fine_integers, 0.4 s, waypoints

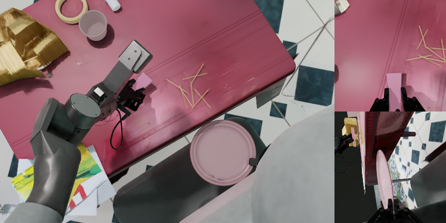R 78 -126 -35, 66 68 -31, -22 -22 -95, 2. L 363 16 42, 15 -55 -82, -97 -26 0, 22. Camera 118 89 1017, 16 -10 -98, -54 -84 0
7830,-12573,-3463,-17752,7216,-5195,160,36280,1568,4192,21381,-16439,6651,2177

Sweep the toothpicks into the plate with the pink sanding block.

8445,-11994,-4468,-17816,6973,-5012,0,34703,-1067,4265,21584,-16221,6743,1036
